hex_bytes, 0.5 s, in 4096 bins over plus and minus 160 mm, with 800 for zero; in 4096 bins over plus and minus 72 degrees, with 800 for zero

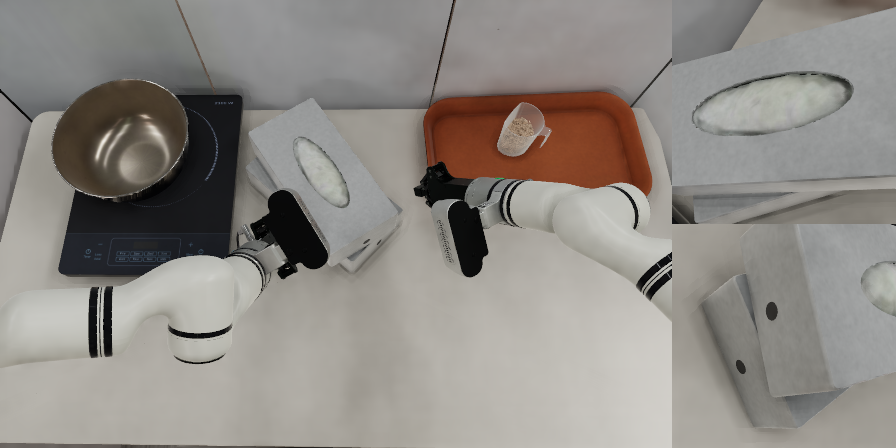R 114 745 351, -46 77 45, -29 -61 74, 0. L -101 737 268, 10 85 52, 49 41 -77, 0. Camera 858, -3 93 37, 100 3 0

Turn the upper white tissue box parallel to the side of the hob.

88592A8768A5816746FFF80E7E081D8057FE7FFFFF
